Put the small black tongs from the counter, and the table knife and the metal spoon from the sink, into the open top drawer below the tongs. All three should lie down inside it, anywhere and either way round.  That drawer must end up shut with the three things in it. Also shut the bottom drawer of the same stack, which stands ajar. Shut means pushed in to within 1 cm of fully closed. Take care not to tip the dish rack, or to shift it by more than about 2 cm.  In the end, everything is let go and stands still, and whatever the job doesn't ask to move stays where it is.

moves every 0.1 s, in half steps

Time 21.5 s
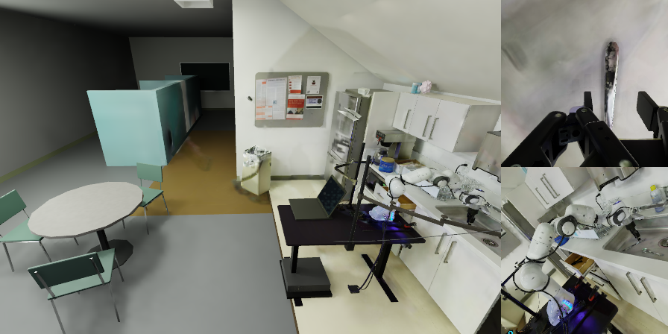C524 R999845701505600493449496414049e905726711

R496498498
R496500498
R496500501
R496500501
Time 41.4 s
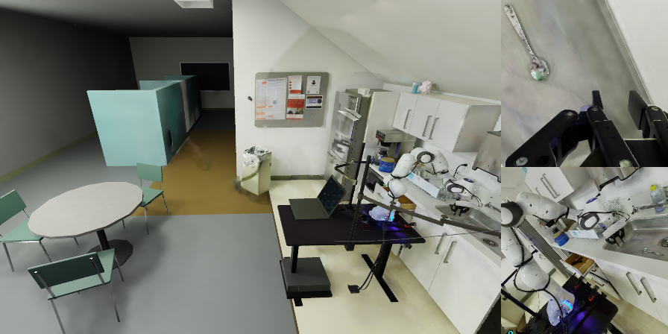C524 R961809682508600500410507543033e865678715

R644620385501462504509
R643646402503462503509
R636658421504464505511
R627660432505466503500
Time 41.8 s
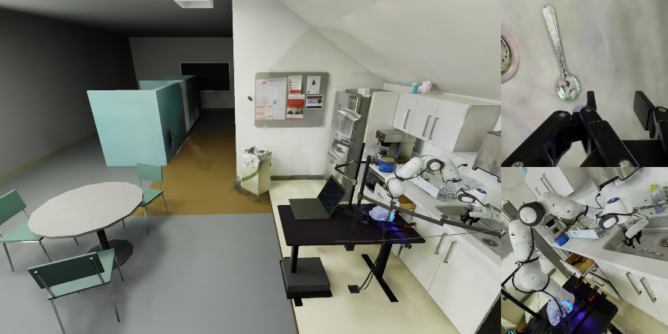C524 R976825668505600504403504526045e884692707

R613642444504472502506
R601622452503476500500
R582592463502484499500
R566566472502488499500
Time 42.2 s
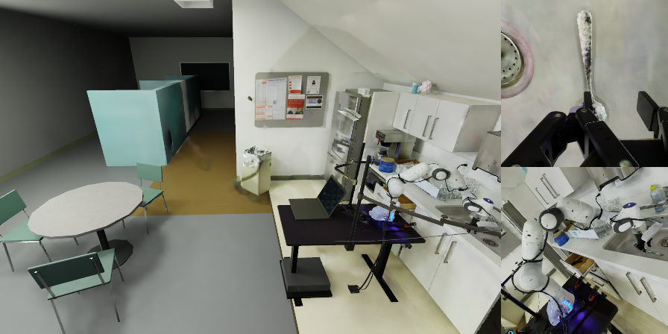C524 R986841663504600506401503514049e895708701

R548542482500494500500
R536526487
R526518490
R522516492
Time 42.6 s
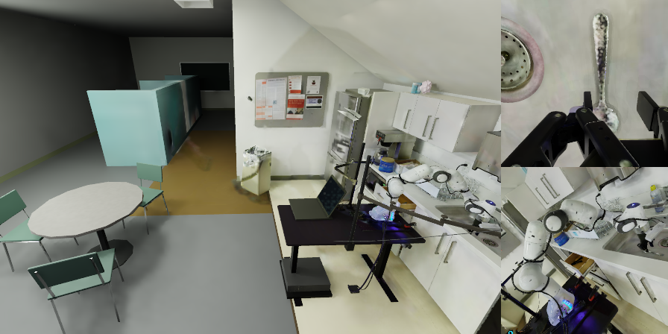C524 R989843662504600507401503513049e897713699

R518518493
R515520493
R512518492
R509514492
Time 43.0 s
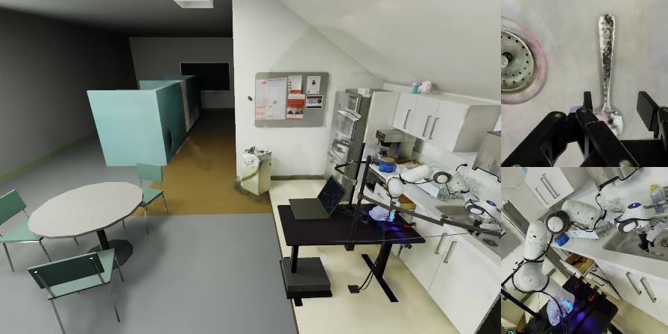C524 R991845661504600507401503512049e898715699

R506508495
R502500496
R500496497
R497494500
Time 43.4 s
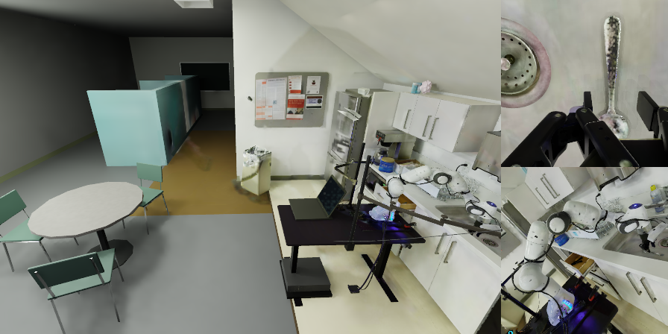C524 R992846661504600507401504512049e899716699

R496496498
R494496500
R494496500
R494496500
R494496500
R496496501
R496496501
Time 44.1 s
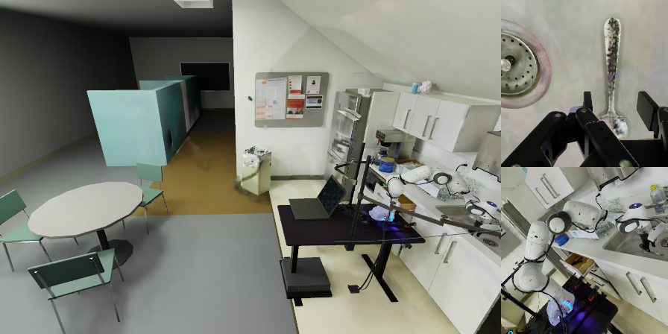C524 R992846660504600507401503512049e899716699

R496496501
R497496503
R497508503500496500483
R497518503500492500483
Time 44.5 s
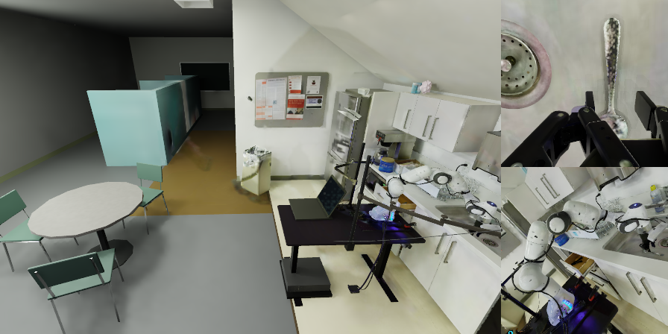C524 R992846660504600506401503512040e899716699

R500534503500492500484
R503546503502492499494
R505550503500492497500
R508550501500492497500
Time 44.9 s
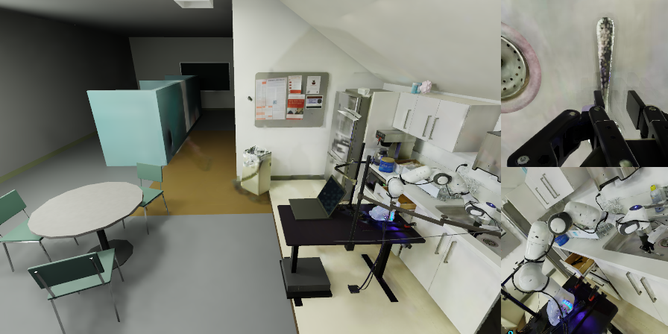C524 R989849661502600507401501511029e899718698

R514546498500494494500
R520540496499494493500
R524532495499494493500
R526524493499496493500
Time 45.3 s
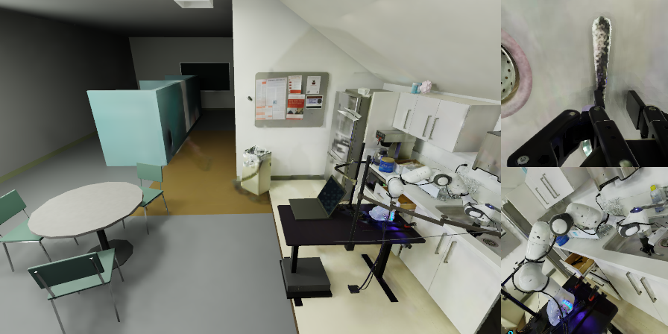C524 R989853661501600507401500510029e900719698

R524520495499496493500
R523520496499496493500
R523520496499496493500
R523520496499496493500
